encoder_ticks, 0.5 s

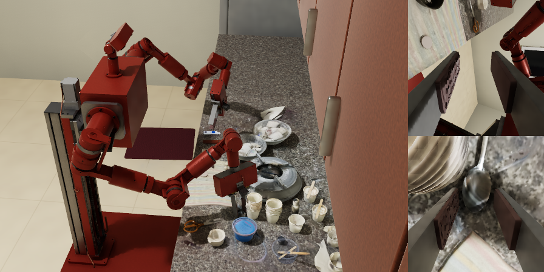R joints 156 -99 -107 -61 -2 121 65, 492 -234 17, 16 -20 -97, -78 -63 0, 34. L joints -130 -74 128 -112 -85 77 -56, 359 68 193, -15 -88 -44, -8 -43 90, 30. Camera 495 -1560 1254, -8 82 -56, 99 10 0
3828,927,832,1356,2030,3424,2789,34,566,1207,3499,778,1078,2919,1408,30

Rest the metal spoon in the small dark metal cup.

3828,927,832,1356,2030,3424,2789,15,566,1207,3499,778,1078,2919,1408,30
